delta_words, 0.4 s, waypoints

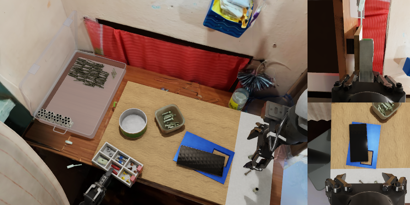R 271 712 249, -16 99 5, 30 0 95, 89. L -141 847 228, 53 0 85, 0 -100 1, 30. Camera 896, 0 86 51, 100 0 0

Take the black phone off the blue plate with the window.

R left 23 down 10 away 1 ccw 2 tipleft 2 L right 0 tipaway 0 close 30
